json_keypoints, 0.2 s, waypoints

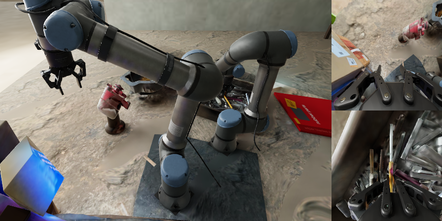R 225 -595 65, 0 0 -100, -58 -81 0, 13. L 372 387 514, 16 -4 -99, -10 -99 2, 61. Camera -307 589 892, 55 -56 -62, -72 -69 -1
{"right": {"points": [224.7, -595.7, 185.3, 234.3, -581.9, 65.3, 215.1, -608.6, 65.3]}, "left": {"points": [352.2, 391.8, 632.3, 368.0, 346.7, 515.0, 375.9, 427.6, 513.1]}}

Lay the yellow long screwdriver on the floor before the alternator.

{"right": {"points": [224.3, -594.2, 187.2, 232.2, -582.6, 67.2, 216.1, -605.1, 67.2]}, "left": {"points": [351.8, 391.2, 632.3, 367.9, 346.2, 514.8, 375.7, 428.2, 513.3]}}
